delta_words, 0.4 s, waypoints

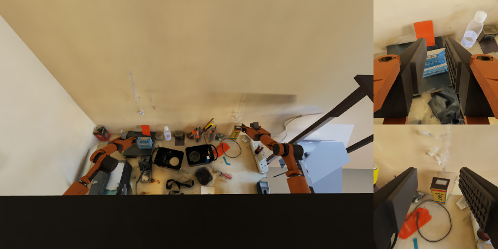R 357 805 526, -3 64 77, 100 -1 4, 43. L -325 861 482, 16 71 69, 97 0 -23, 20. Base. Camera 1164, 0 83 55, 100 0 0

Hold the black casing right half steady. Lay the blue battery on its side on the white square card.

R left 77 down 91 near 55 tipaway 3 ccw 4 open 2 L right 128 down 78 away 20 tipnear 1 cw 27 tipleft 1 open 2 B500500500
